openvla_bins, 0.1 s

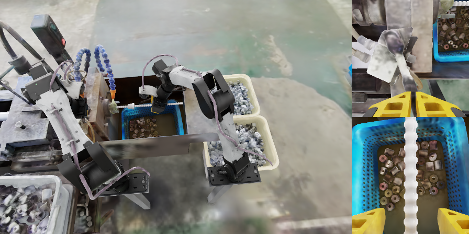R -106 -52 1000, -50 55 66, -9 -80 60, 45. L -346 -12 769, -3 23 97, 100 -7 4, 3. Camera 922, -2 -49 -87

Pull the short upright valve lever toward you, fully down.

128 128 128 128 128 128 120 128 128 128 128 128 128 9
